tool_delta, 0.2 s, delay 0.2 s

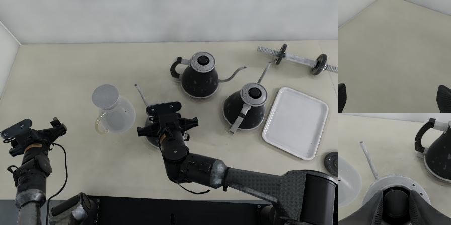R -33 636 271, -16 61 77, 98 3 18, 29. L -435 689 249, -39 57 72, 88 0 48, 98. Camera 869, -3 92 40, 100 3 0

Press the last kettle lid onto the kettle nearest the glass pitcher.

R484495537502500497485 L500500500500500500501
